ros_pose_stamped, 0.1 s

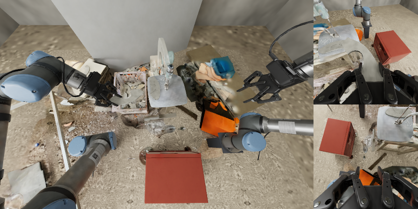R 200 -339 757, -6 34 -94, 99 17 0, 54. L 222 281 674, -18 -67 -72, -97 25 1, 49. Camera -4 80 1154, 39 -2 -92, -2 -100 1
right_pose: {position: {x: 0.2002, y: -0.3393, z: 0.7573}, orientation: {x: -0.636, y: -0.752, z: -0.111, w: 0.133}}
right_gripper: {position: 0.0544}
left_pose: {position: {x: 0.2224, y: 0.2808, z: 0.6742}, orientation: {x: 0.570, y: -0.731, z: 0.225, w: 0.302}}
left_gripper: {position: 0.0490}

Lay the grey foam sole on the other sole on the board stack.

right_pose: {position: {x: 0.2002, y: -0.3393, z: 0.7573}, orientation: {x: -0.635, y: -0.753, z: -0.111, w: 0.132}}
right_gripper: {position: 0.0542}
left_pose: {position: {x: 0.2581, y: 0.3351, z: 0.6521}, orientation: {x: 0.604, y: -0.703, z: 0.239, w: 0.290}}
left_gripper: {position: 0.0098}
